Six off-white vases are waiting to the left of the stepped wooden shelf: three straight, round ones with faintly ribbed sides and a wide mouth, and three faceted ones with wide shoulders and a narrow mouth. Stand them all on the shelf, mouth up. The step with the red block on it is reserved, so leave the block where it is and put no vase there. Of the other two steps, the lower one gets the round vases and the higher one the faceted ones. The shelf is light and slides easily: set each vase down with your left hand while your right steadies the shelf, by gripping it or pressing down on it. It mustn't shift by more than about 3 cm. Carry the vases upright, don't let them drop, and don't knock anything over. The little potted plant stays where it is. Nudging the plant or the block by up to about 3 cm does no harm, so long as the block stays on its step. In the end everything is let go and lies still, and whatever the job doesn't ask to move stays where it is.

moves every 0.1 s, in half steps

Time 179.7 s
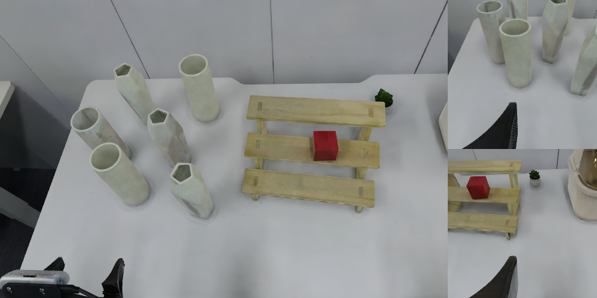C558 R570645273498551586600506499100 L416644286503551586600502496099

R503500512500500498460 L500500506
R506502524500500498460 L501500512
R508506552502500496460 L502500526
R514508575503502492460 L505500540502500498500
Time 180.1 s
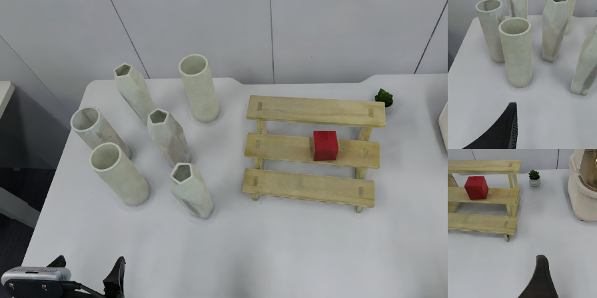C558 R571646277498552585600505499045 L416645288503552585600502496099

R513506573503502492460 L505498540
R508506576505498490463 L513498541502504496500
R504510580507496487479 L519500545502508494500
R503516590507494485500 L526504548504510494500
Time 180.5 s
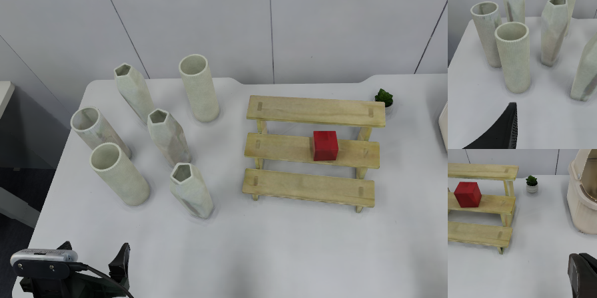C558 R572649290500551586600500500000 L418646294505552585600501494099

R501510568505494488500 L523502536504510494500
R497512566507492487500 L525502534506512496500
R491518571507490485500 L529502534508514495500
R484526581507486483500 L533504538508516495500
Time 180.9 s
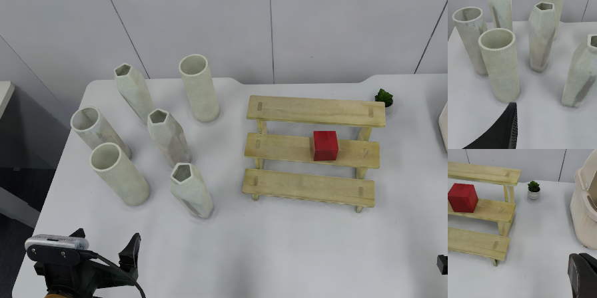C558 R571652301499549587600494504000 L422647299512551585599499487099

R487518563507490485500 L524500530508512497500
R478520560507488489500 L524500526508510497500
R471528562505484492500 L522502526510510497500
R463536571505480492500 L526504528510512497500
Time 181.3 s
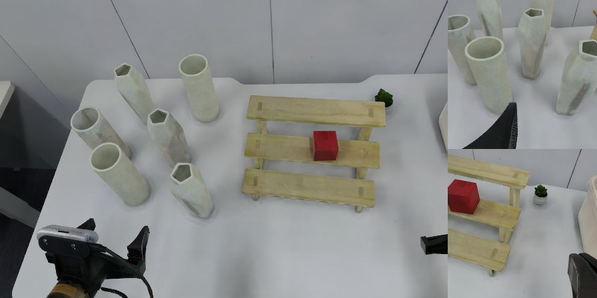C558 R568657311496548587599489511000 L425648303517548586598499481099

R470526554506484496500 L524500522510510497500
R468528551506482498500 L522498522510510497500
R466538553504480500500 L522500522510508497500
R460548559502478502500 L524502524510510497500
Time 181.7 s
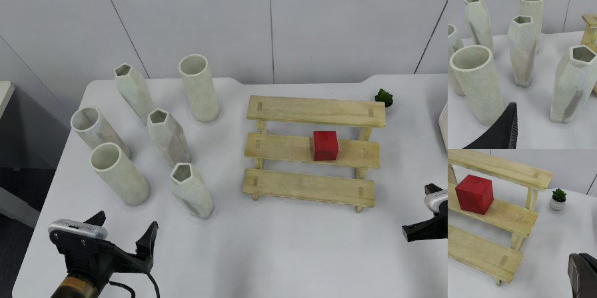C558 R564663318488548587597487520000 L428649306522544587597498477099

R467534545502482502500 L519500519510508497500
R465538539498482504500 L520500521510508497500
R463546541496480506500 L522500522510508497500
R457556545495476508500 L524500524510510495500
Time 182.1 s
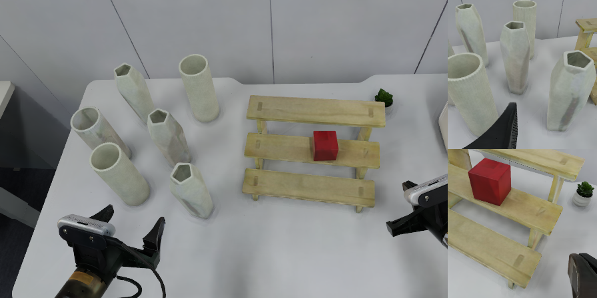C558 R557674325477551582594491533000 L432651309526540588596498472099

R467536537499482508500 L519498519510508497500
R466540533496482506500 L521498518510508497500
R464550531492482507500 L524500520508508497500
R460564533488482507500 L528502524510510495500
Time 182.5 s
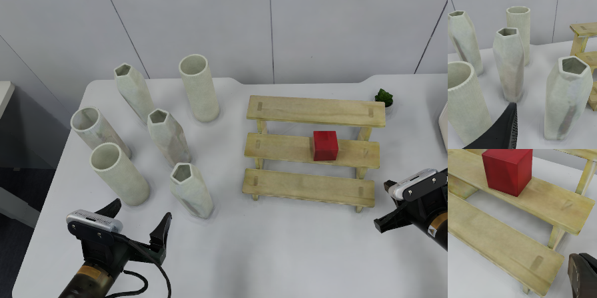C558 R551683329467555577591496542000 L434651312529537588595499469099

R470546524490486505500 L521500518508508495500
R475550520492486503500 L526500522508508495500
R475562516492486501500 L530502528508510495500
R479558514494488500500 L528502526508510495500
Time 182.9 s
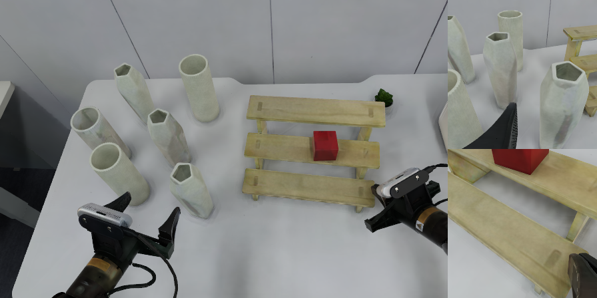C558 R548693331461560570588501548000 L438653315533534588594498466099

R486550507496492500500 L532502528508510495500
R492542505500494500500 L536504531506510498500
R496542500 L534502528504510498500
R502538500502498500500 L528498520504508498500
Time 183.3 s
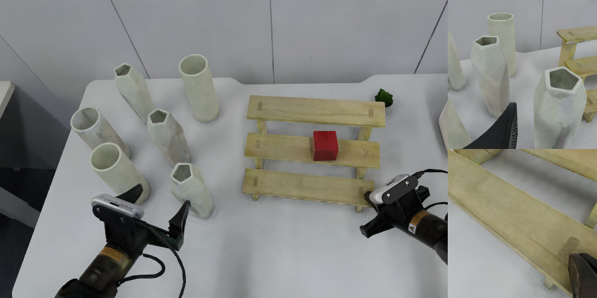C558 R546700331458560568586502552000 L442655320537534587592499462099

R504526500 L517494513504504498500
R509534491 L513490507504504498500
R511542485492500499500 L508488505504502498500
R513548481490502497500 L506488506
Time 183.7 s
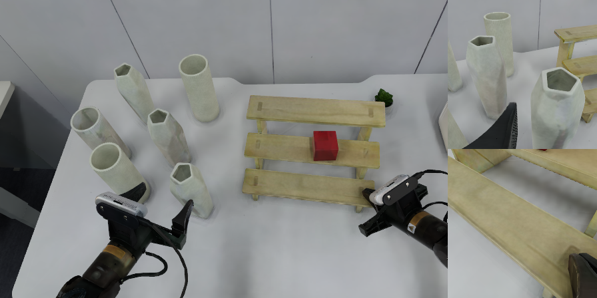C558 R545700333456556570585501553000 L443655320538534586592499461099

R514552477488502497500 L506488506
R516554473486502495500 L506488506
R518556471483502493500 L506488506
R518562467481502493500 L506488506
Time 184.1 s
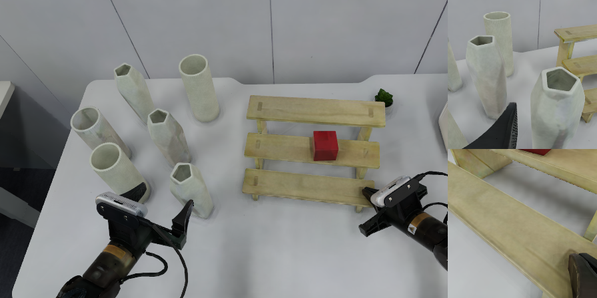C558 R545700333454551573585500553000 L443656320538534586592498461099

R520564466479502492500 L506486506
R520562466477504492500 L506486506506502498500
R518562467475504492500 L506486506
R518562467475504492500 L506486506
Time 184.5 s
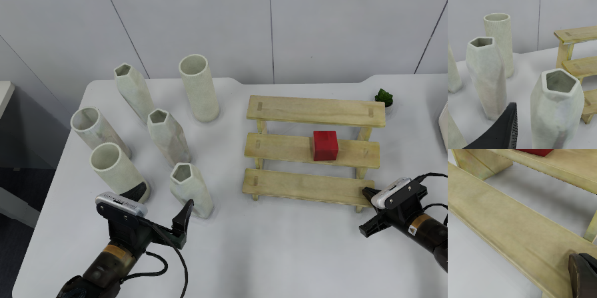C558 R545700333454549574585499553000 L444655320538533587592499460099

R518562467475504492500 L506490504
R518562467475504492500 L504490504
R518562467473504490500 L504490504
R518562467473504490500 L504492504
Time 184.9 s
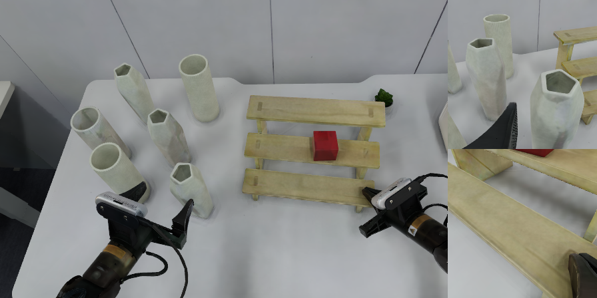C558 R545700333454549574585499553000 L444655320538533587592499460099

R518562467473504492500 L504490504
R518562467473504490500 L504490504
R518562467473504490500 L504492504
R518562467473504490500 L504490504
R518562467473504490500 L504492504
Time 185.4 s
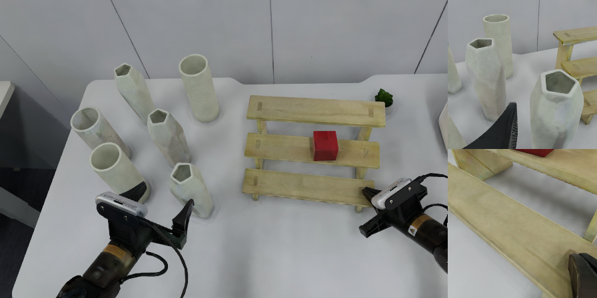C558 R545700333454549574585499553000 L444655320538533587592499460099

R518562467473504492500 L504492504
R518562467473504490500 L504492504
R518562467473504490500 L504492504
R518562467473504490500 L504492504
R518562467473504490500 L504492504
R518562467473504490500 L504492504
R518562467473504490500 L504492504
R518562467473504492500 L504492504
R518562467473504492500 L504492504
R518562467473504490500 L504492504
R520562466473504490500 L504492504
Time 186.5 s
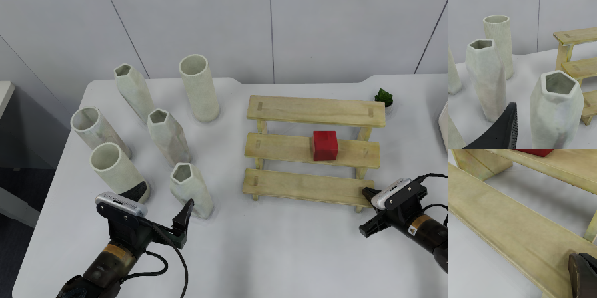C558 R545700333454549574585499553000 L444655320538532587592499460099

R518562467473504490500 L504492504
R518562467473504492500 L504492504
R518562467473504492500 L504486506
R518562467473504490500 L507480510
R520562466473504490500 L510488521
R518562467473504490500 L514502531
R518562467473504490500 L517528541
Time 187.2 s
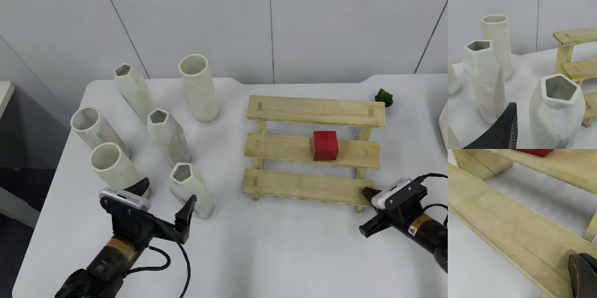C558 R545700333454549574585499553000 L445656323539534586591498459099

R518562467473504492500 L522538549
R518562467473504492500 L520548551506498498500
R518562467473504490500 L516558547506498498500
R520562466473504490500 L515560543506498498500
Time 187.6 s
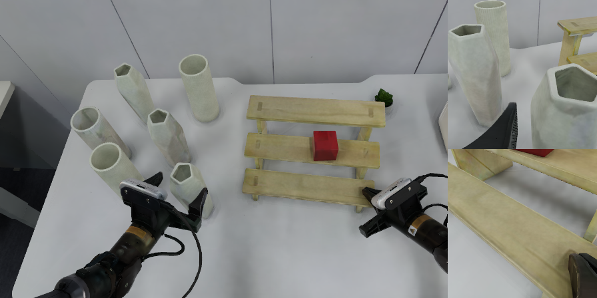C558 R545700333454549574585499553000 L449666331538535586591498460099

R518562467473504490500 L517556541506498498500
R518562467473504492500 L513538535506498498500
R520562466473504492500 L510520527506498498500
R518562467473504490500 L507502519506500498500
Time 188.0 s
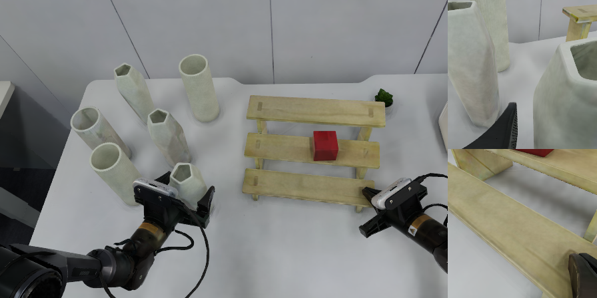C558 R545700333454549574585499553000 L450674335538534586592497460099

R518562467473504490500 L505494514506500498500
R518562467473504490500 L503492508506500500460
R518562467473504492500 L503492508504500500460
R518562467473504492500 L502492506504500500460
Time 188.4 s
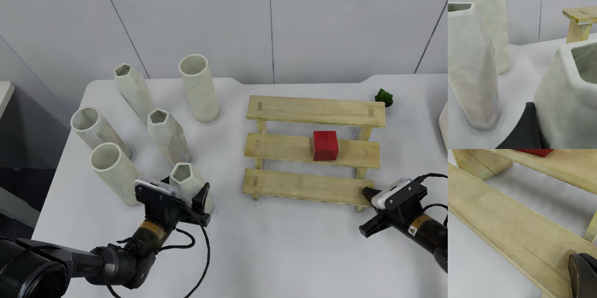C558 R545700333454549574585499553000 L451674336538533586592498460071

R518562467473504490500 L502494506504500500460
R518562467473504490500 L502492506504500500460
R518562467473504490500 L502492506504500500460
R518562467473504490500 L502482506
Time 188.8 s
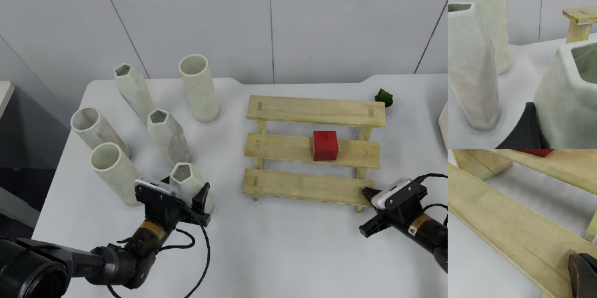C558 R545700333454549574585499553000 L451674336538533586592498460071

R518562467473504492500 L503470508
R518562467473504492500 L509442511508502497490
R518562467473504490500 L517414517512502495490
R518562467473504490500 L542394523512508495490
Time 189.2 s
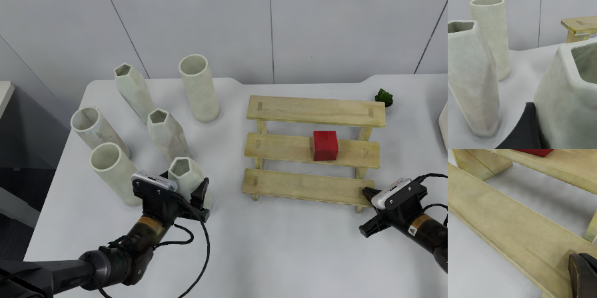C558 R545700333454549574585499553000 L452667337539532586591498459071

R518562467473504490500 L564386525510514495490
R518562467473504492500 L584388528506520496490
R518562467473504492500 L596392529506522498490
R518562467473504490500 L605396530504522498490
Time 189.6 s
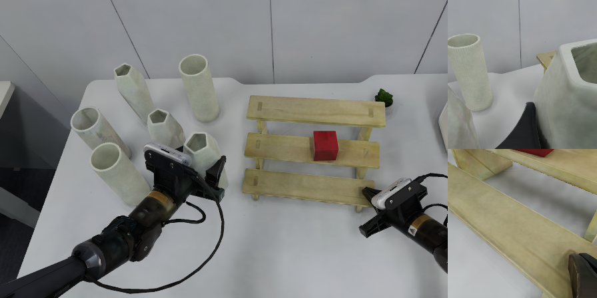C558 R545700333454549574585499553000 L463654341546531583588498452071

R518562467473504490500 L611398532506522498490
R518562467473504492500 L613402534506520496490
R518562467473504492500 L615410536504520496490
R520562466473504490500 L603422532504516498490
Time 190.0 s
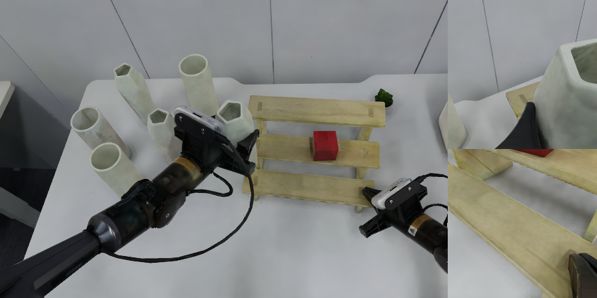C558 R545700333454549574585499553000 L481641347556530577581498442071

R518562467473504490500 L590430529504514498490
R518562467473504490500 L582436526504512496490
R518562467473504492500 L555452518504508496490
R518562467473504492500 L557452518504508496490
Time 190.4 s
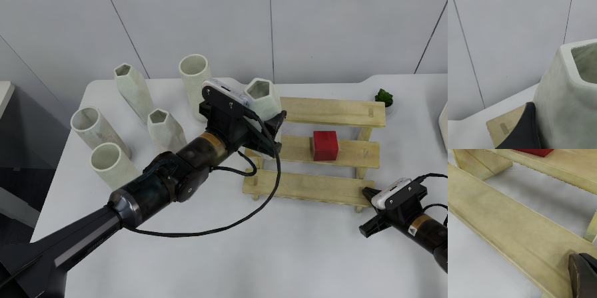C558 R545700333454549574585499553000 L495634352561530573577498436071

R518562467473504490500 L564446519506508496490
R518562467473504490500 L576438524506510496490
R518562467473504492500 L557446516506508496490
R518562467473504492500 L557448518506506496490
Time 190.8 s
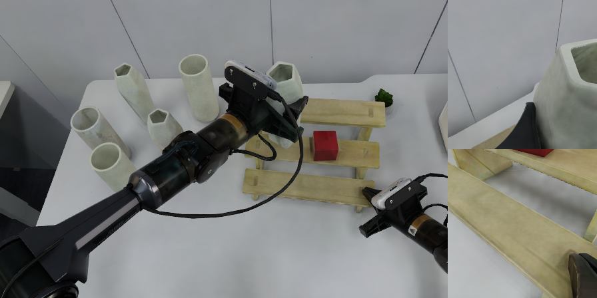C558 R545700333454549574585499553000 L505629356564530571574499433071

R518562467473504490500 L564450521504508496490
R520562466473504490500 L576444526504508494490
R518562467473504492500 L557450516504508494490
R518562467473504492500 L557454518506508494490
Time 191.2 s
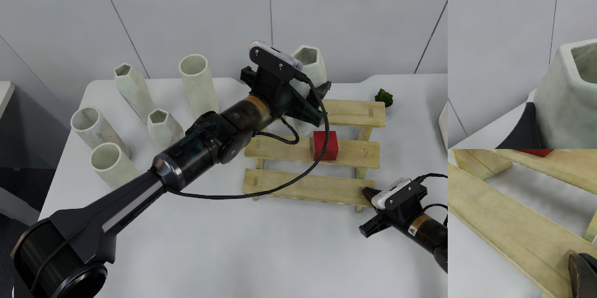C558 R545700333454549574585499553000 L515626360566530569573499431071

R520562466473504490500 L566456523506508494490
R518562467473504490500 L578456528506508494490
R518562467473504490500 L584458528504508494490
R518562467473504492500 L580460526504508494490
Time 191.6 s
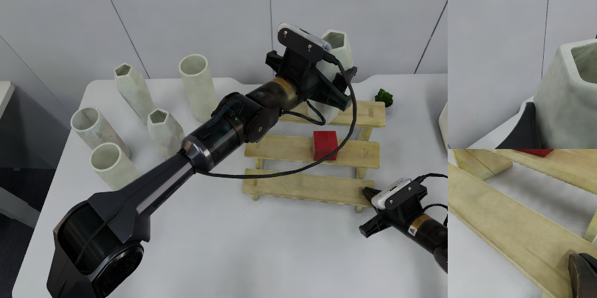C558 R545700333454549574585499553000 L528624366569530566570498428071

R518562467473504492500 L570462523506506494490
R518562467473504490500 L557468518506506496490
R520562466473504490500 L545470515506504496490
R518562467473504492500 L537470509506504496490
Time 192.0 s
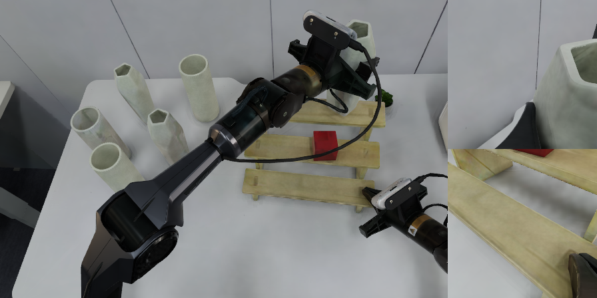C558 R545700333454549574585499553000 L537625371570530564568498427071

R518562467473504492500 L531468506506502494490
R518562467473504490500 L524466504506502494490
R518562467473504490500 L520464501506502494490
R520562466473504490500 L516468499506502494490
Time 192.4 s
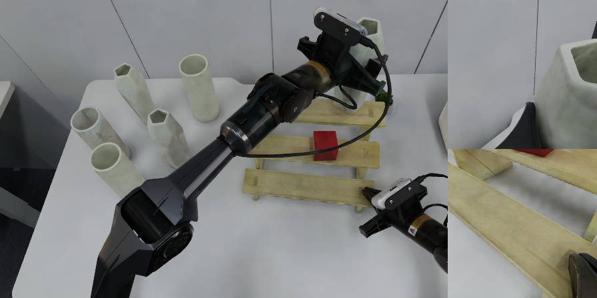C558 R545700333454549574585499553000 L541626372571531564567498426071

R518562467473504492500 L514472499506502494490
R518562467473504492500 L514474499506502494490
R518562467473504490500 L512474497506500494490
R520562466473504490500 L508470495506500494490
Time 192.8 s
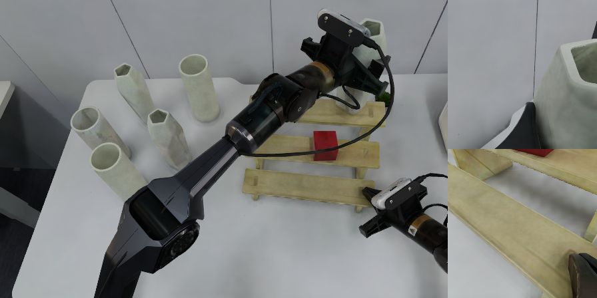C558 R545700333454549574585499553000 L543628373571531563567498426071

R518562467473504492500 L506464494506500494490
R518562467473504492500 L504460494508502493490
R518562467473504490500 L502458494507502491490
R518562467473504490500 L502460494505502492490
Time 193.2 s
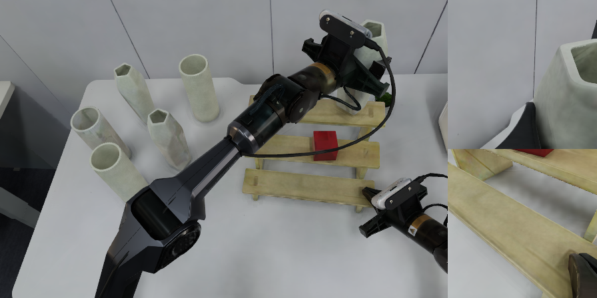C558 R545700333454549574585499553000 L543628373571531563567498426071

R518562467473504492500 L502458494505500492490
R518562467473504492500 L500460494505500492490
R518562467473504490500 L500460496508500493490
R520562466473504490500 L500460496508500493490
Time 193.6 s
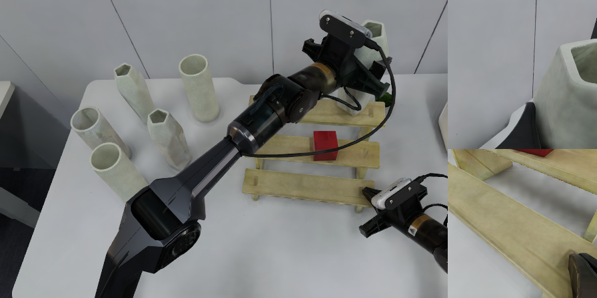C558 R545700333454549574585499553000 L543628373571531563567498426071

R518562467473504492500 L500460494508500493490
R518562467473504492500 L500458494506500494490
R518562467473504490500 L502460494505500492490
R518562467473504490500 L502458494505500492490
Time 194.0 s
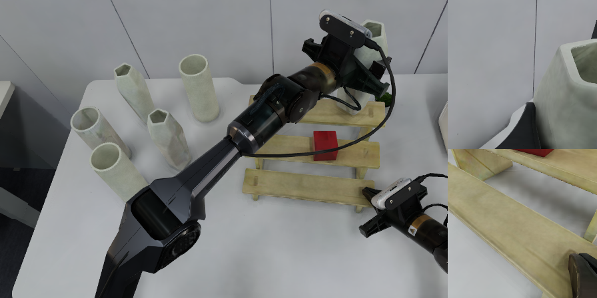C558 R545700333454549574585499553000 L543628373571531563567498426071

R518562467473504492500 L502458494505500492490
R518562467473504492500 L502460494507500491490
R520562466473504490500 L502460494508500493490
R520562466473504490500 L502460494508502493490
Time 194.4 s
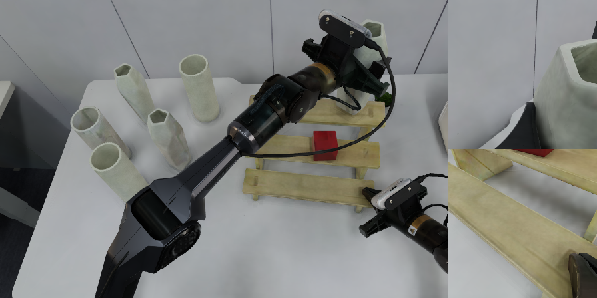C558 R545700333454549574585499553000 L543628373571531564567498426071

R518562467473504492500 L502458494507502491490
R518562467473504492500 L502458494505502492490
R520562466473504490500 L502460494505500492490
R518562467473504490500 L500460496505500492490
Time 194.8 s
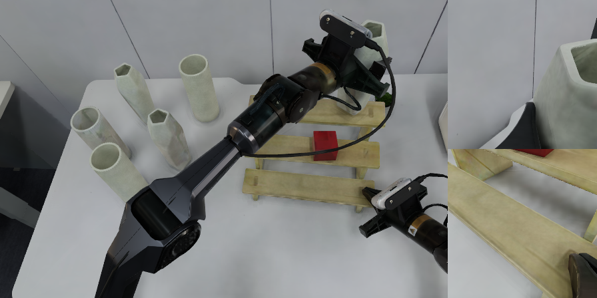C558 R545700333454549574585499553000 L543628373571531563567498426071

R518562467473504490500 L500458496507500491490
R518562467473504492500 L500458496507500491490
R520562466473504490500 L500460496508500493490
R518562467473504490500 L500460496508500493490
R518562467473504492500 L497466490504500494490
R518562467473504492500 L493474484502500496490
R518562467473504490500 L493484484
R518562467473504490500 L495486484506500494490
R518562467473504492500 L499480488507502491490
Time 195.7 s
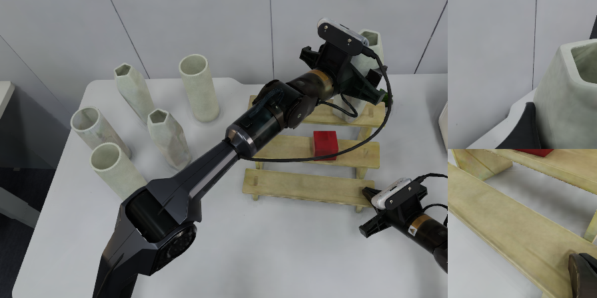C558 R545700333454549574585499553000 L542632372570534563567498426071

R518562467473504492500 L501482492507502489490
R518562467473504490500 L502484494508502493490
R518562467473504490500 L502488494506500494490
R518562467473504492500 L500488496504500494529
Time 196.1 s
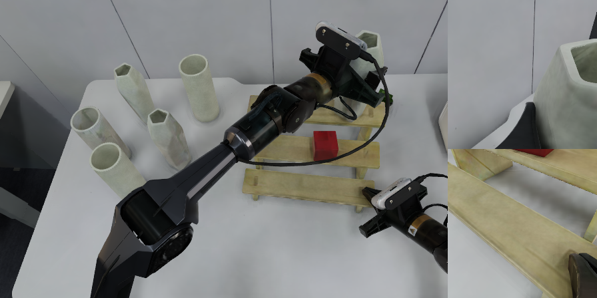C558 R545700333454549574585499553000 L542632371571531563567498426073

R518562467473504492500 L500488496502500496529
R520562466473504490500 L502488496502500496524
R518562467473504490500 L502484496502500496505
R518562467473504492500 L502484496
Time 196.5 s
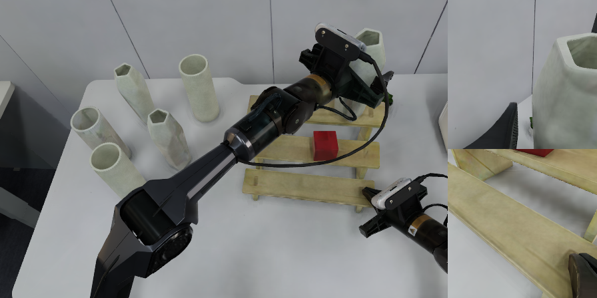C558 R545700333454549574585499553000 L542633371571531563567498426099

R518562467473504492500 L502484496
R518562467473504490500 L502484496
R518562467473504490500 L491482489500500498500
R518562467473504492500 L481480481498500502500
R518562467473504492500 L461480465
R518562467473504490500 L444484452498500504500
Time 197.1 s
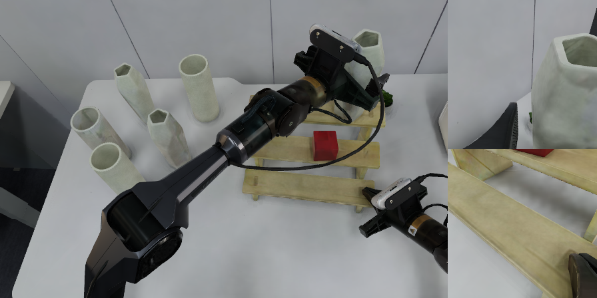C558 R545700333454549574585499553000 L538631367571533563567497426099

R518562467473504490500 L449488458
R520562466473504492500 L445492462500498502500
R518562467473504492500 L437498463
R518562467473504490500 L429504463502496500500
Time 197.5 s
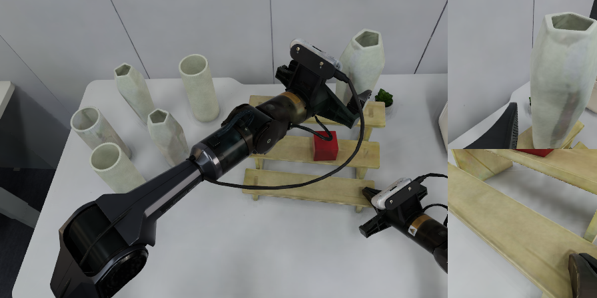C558 R545700333454549574585499553000 L529631359570535562567498426099

R520562466473504490500 L420506472502494498500
R518562467473504492500 L414506480502490498500
R518562467473504492500 L411506485502490498500
R518562467473504490500 L431502491502492498500
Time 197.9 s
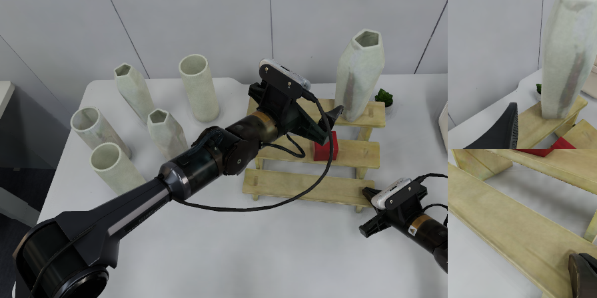C558 R545700333454549574585499553000 L516633355567535565570498429099

R520562466473504490500 L431504493502492500500
R518562467473504492500 L423508494500490500500
R518562467473504492500 L413512490500490500500
R518562467473504490500 L429508493500492500500
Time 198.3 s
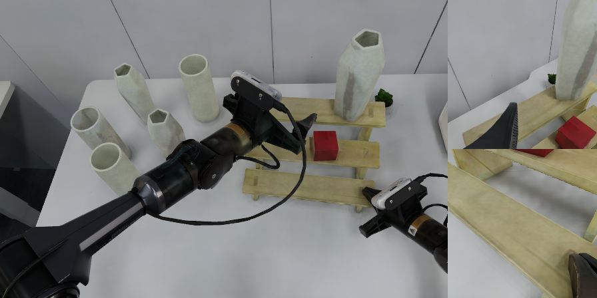C558 R545700333454549574585499553000 L504636353563536569574498433099

R518562467473504490500 L431508493500492500500
R518562467473504492500 L425510492500490500500
R518562467473504492500 L415512488500488500500
R520562466473504490500 L433510491500488500500
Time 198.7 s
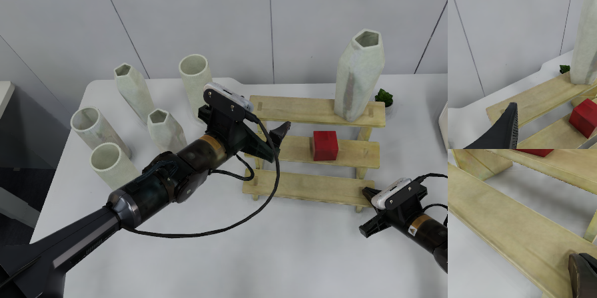C558 R545700333454549574585499553000 L492638351559537572578498437099

R518562467473504490500 L433510491500488500500
R518562467473504492500 L425512490500486502500
R518562467473504492500 L415514486498484502500
R520562466473504490500 L431510493500488502500
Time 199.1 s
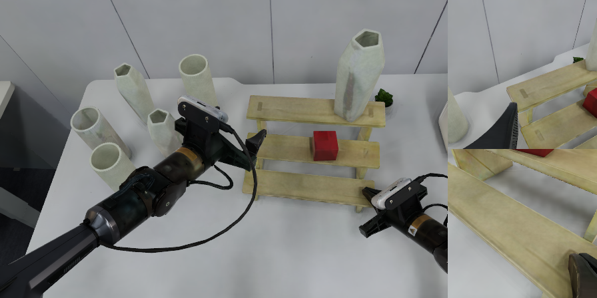C558 R545700333454549574585499553000 L482640348554538575581498442099

R518562467473504490500 L431512491498486500500
R518562467473504490500 L425514490498484500500
R518562467473504492500 L413518486498482502500
R518562467473504492500 L431514491500486502500
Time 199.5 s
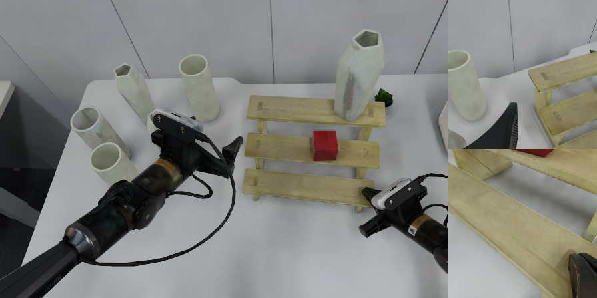C558 R545700333454549574585499553000 L470643346548540578586498449099

R520562466473504490500 L431512491498484500500
R518562467473504490500 L425512492498482500500
R518562467473504492500 L415516488498478500500
R518562467473504492500 L433516491498484502500
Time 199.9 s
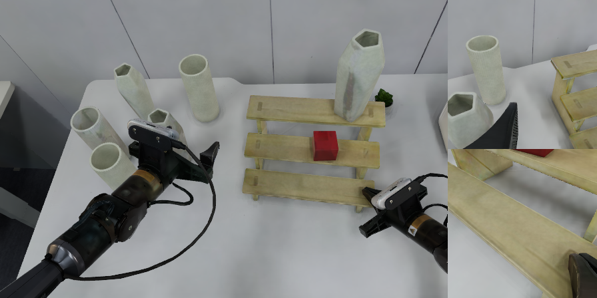C558 R545700333454549574585499553000 L458645344540541582590498457099

R520562466473504490500 L431516489498482502500
R518562467473504490500 L425516488498480502500
R518562467473504492500 L413520486498476502500
R518562467473504492500 L431518489498480502500
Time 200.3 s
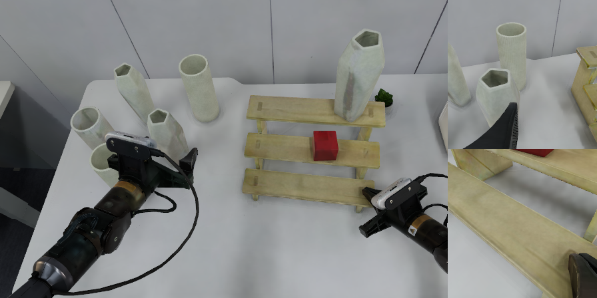C558 R545700333454549574585499553000 L445648342529542586595498469099

R518562467473504490500 L431518489498480500500
R518562467473504490500 L425518488498476500500
R518562467473504490500 L413520486498474500500
R518562467473504492500 L431514489500478500500
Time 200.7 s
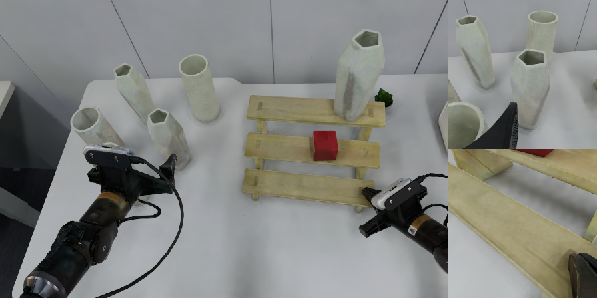C558 R545700333454549574585499553000 L434651340519544588598498480099

R518562467473504492500 L431516489500478500500
R518562467473504490500 L425516490500476500500
R518562467473504490500 L417520488500472500500
R518562467473504492500 L433516489500478500500
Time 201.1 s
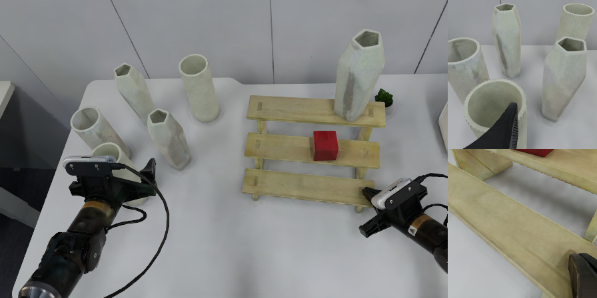C558 R545700333454549574585499553000 L422654338507544589600498493099

R518562467473504492500 L443514490502480500500
R520562466473504490500 L449512492502482500500
R518562467473504490500 L451512494502482502500
R518562467473504492500 L458510495502484502500
